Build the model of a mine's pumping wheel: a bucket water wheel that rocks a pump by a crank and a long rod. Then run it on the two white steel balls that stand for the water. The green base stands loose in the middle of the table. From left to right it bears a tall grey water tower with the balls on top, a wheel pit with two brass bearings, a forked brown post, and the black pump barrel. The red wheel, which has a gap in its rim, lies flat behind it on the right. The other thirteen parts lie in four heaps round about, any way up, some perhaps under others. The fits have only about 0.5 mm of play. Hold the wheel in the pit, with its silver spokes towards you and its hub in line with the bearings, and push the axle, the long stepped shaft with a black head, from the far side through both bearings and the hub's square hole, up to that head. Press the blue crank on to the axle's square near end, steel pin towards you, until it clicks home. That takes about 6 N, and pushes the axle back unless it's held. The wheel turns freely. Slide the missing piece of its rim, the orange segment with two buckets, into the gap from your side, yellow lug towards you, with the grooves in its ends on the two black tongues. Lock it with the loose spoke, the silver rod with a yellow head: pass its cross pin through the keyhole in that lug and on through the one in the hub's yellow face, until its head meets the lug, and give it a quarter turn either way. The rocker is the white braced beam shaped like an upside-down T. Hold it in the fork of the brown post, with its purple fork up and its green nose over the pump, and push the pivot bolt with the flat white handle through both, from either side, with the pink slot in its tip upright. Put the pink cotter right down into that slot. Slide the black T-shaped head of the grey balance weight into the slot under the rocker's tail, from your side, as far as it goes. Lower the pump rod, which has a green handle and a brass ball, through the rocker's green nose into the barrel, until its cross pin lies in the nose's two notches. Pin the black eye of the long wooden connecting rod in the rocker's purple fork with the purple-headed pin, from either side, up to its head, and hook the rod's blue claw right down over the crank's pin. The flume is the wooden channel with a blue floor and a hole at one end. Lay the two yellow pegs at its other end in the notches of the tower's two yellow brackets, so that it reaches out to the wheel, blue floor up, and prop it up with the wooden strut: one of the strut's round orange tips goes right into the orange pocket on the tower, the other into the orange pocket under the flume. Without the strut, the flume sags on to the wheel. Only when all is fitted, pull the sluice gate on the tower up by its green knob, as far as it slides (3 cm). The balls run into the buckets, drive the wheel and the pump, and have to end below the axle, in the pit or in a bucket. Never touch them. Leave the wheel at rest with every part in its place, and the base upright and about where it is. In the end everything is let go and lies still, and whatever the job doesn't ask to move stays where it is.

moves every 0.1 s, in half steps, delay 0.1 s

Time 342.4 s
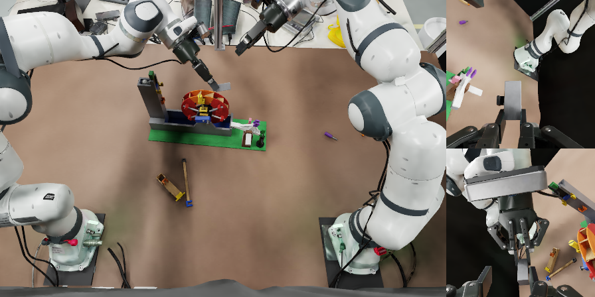C563 R511656414427539443501583555048e601624343 L496675394564552443500426433022e374618344

R503514502 L491448532479498488490
R501510503 L493452529481498490490
R499502504 L493452529481500490490
R497498505 L493452529482500491490
R497496505 L493454529483500489490
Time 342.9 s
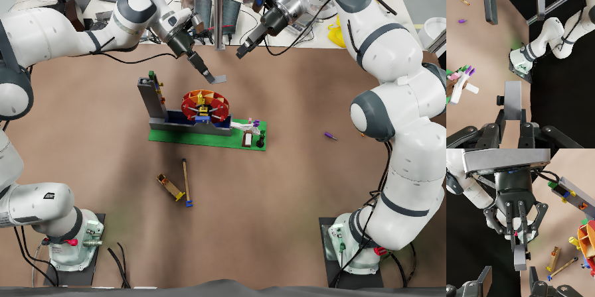C563 R512658413427537443501584554048e602623342 L492671398565547441501421439022e373619347

R497496505 L491456528483498489490
R497496505 L491456528485498490490
R498496506 L490456527485498490490
R498498506 L495458523485500490490
R499500504 L500462519488500490490
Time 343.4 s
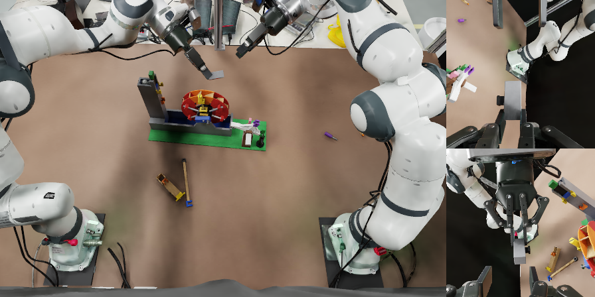C563 R512657413427538443501584554048e602623342 L490669400566545439502418442022e372621349

R499502504 L501466517491500489490
R499504504 L502468516491500489490
R499504504 L503468514491500489490
R499504504 L503468514491500489490
R499504504 L500474514494500491490
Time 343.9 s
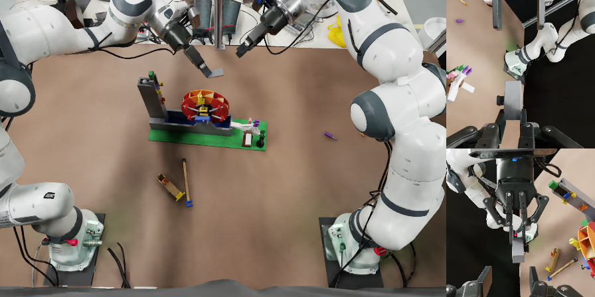C563 R512657413427538443501584554048e602623342 L490667401566543438501417444022e372621350

L499482512494500494490
L500490507
L502496501
R499496497 L503498495
R501494496 L504500493
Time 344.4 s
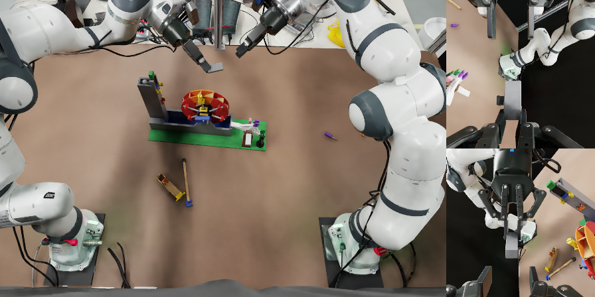C563 R512658414427538443502584554048e602624343 L490665403568538437498415447022e371623352

R501496496 L504498493
R501496496 L502500497
R502496497
R502496497
R501496498
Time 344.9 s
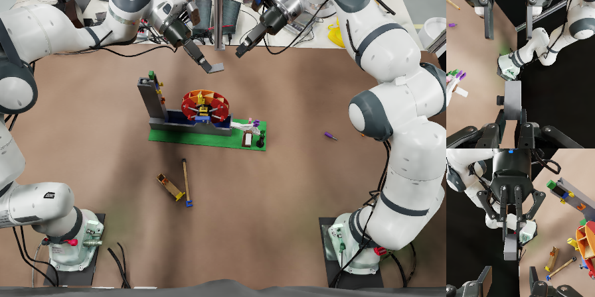C563 R512658414427538443502584554048e602624343 L490664403568538437498415447022e372623352

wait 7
L498504499
L498504499
L497504498
R489504491499500502509 L497504498
R478508483497500501509 L497504498
R469514475497500501508 L497504498
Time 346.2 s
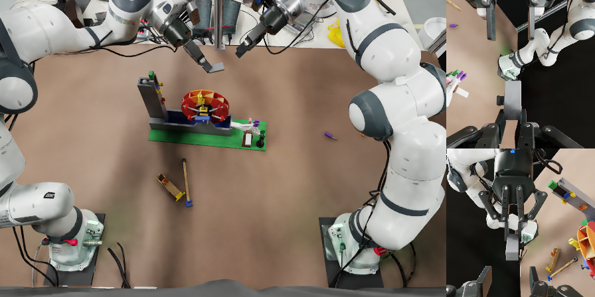C563 R512657413427537443501584554052e601624342 L491664403568538437498415447022e372623352

R462518470 L497504498
R458524470 L497502498
R458524472
R469518477
R475514479
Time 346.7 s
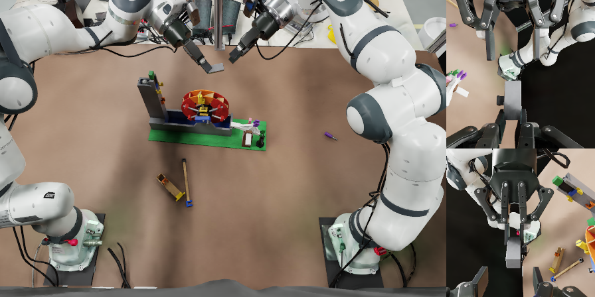C563 R506660409428537441500585552056e600624341 L490664403568538437498415447022e371623352

R481512482
R482510483
R485508483
R485506483
R485506483
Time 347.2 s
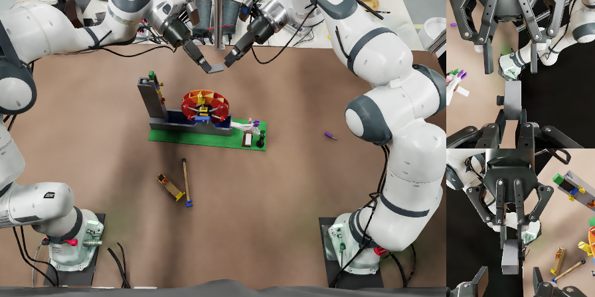C563 R502662407428537441501585552056e598624340 L490664403568539437499415447022e371623351

R483508482
R483508482
R488508485
R492506487
R497504491
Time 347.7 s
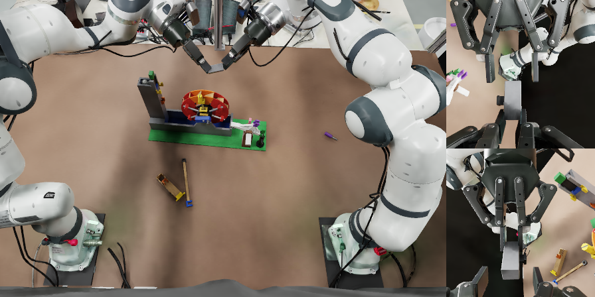C563 R500663405428537441501586552056e598623339 L490664403568539437499415447022e371623351

R498502492505504503500
R498502492505504503500
R497502493505504503500
R498504492
R501504491
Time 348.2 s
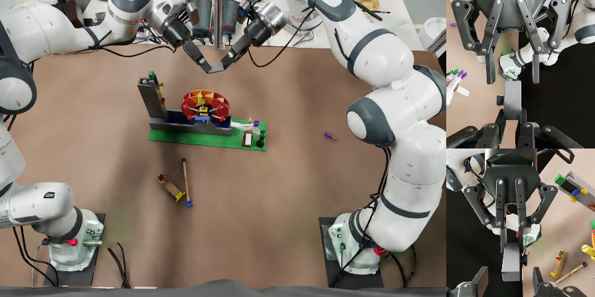C563 R499662405427537442501585552056e598622338 L490664403568539437499415447022e371623351

R503506495
R503506499
R503506502
R502504504
R501502503
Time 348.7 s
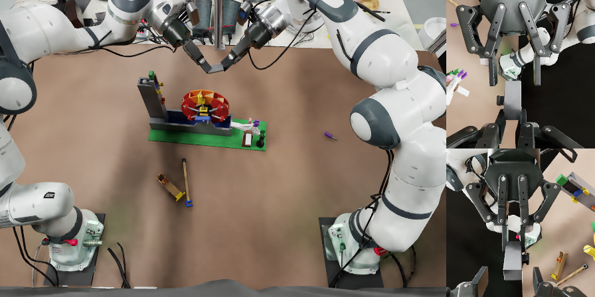C563 R500663404426536443500585553056e599621337 L490664403568539437499415447022e371623351

hold
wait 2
R501502503501498498460
R501502503501498498460
R501502503501498498460
R501502503501498498461
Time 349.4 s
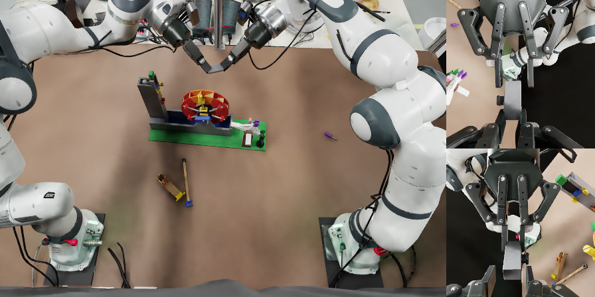C563 R500663404426536443501585553031e599621337 L490664403568539437499415447022e371623351

R499500502499498497477
R499500502498498499479
R499500502498498499479
R499500502498498499479
hold
hold
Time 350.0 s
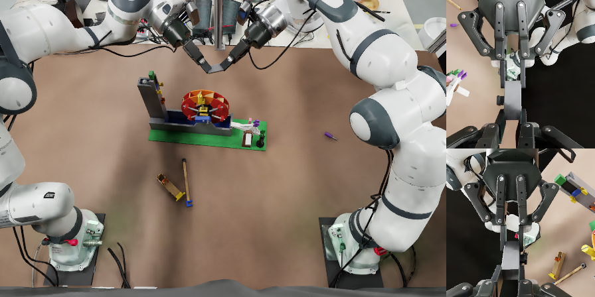C563 R500663404427537443501584554021e599621337 L490664403568539437499416446022e371623351

hold
hold
hold
hold
hold
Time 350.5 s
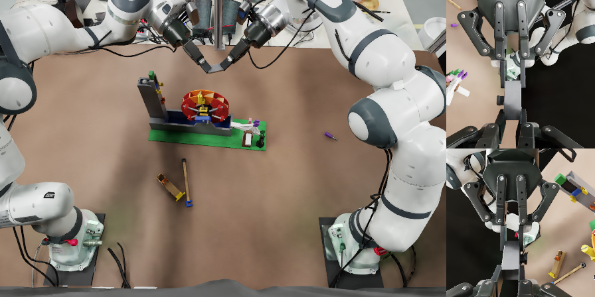C563 R500663404427537442500584554021e598622337 L490664403568539437499416446022e371623351

hold
L503500499500500500526
L503500499500500500526
L503500499500500500526
L502500501500500500516
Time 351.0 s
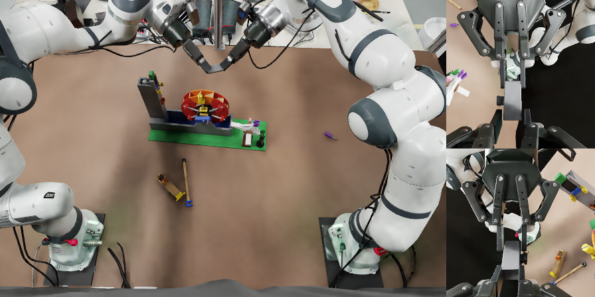C563 R500663404428537442501585553021e598622337 L490664403568539437499416446038e371623351

hold
hold
hold
hold
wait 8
L495498504
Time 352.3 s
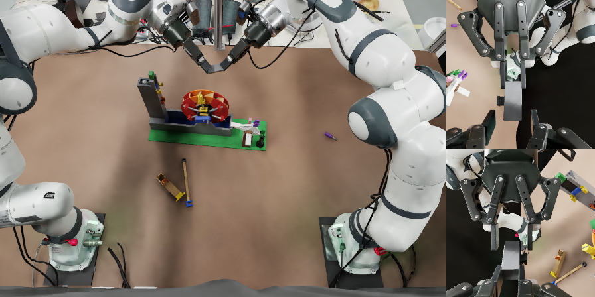C563 R500663404427537442501585553021e598622338 L490664403568539438499416446048e372623351

L490496508
L484492513
L480490516
L475486517
L472484517
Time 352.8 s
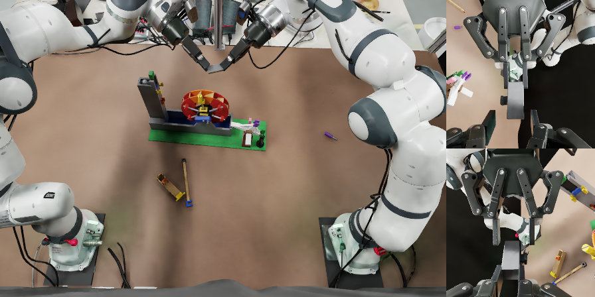C563 R500663404427537442501585553021e598622338 L489664405568540439499417445048e371623352

L466480523
L461476527
L449474534497502501500
L438472540501502503500
R514508483513508492490 L433498518513500513500
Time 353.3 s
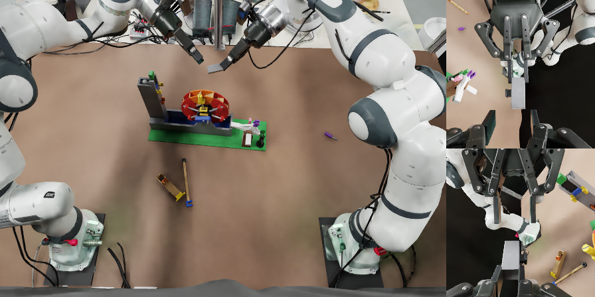C563 R500663404427537442501585553021e599621337 L483661411568541439500417444048e370624353

R526516467524514485490 L431522495525500521500
R540524447535520475490 L433544470533500529500
R551518426539520473490 L434556451541500532500
R559516414540522472490 L430566442546498535500
R563520412539520473490 L423574439548496539500
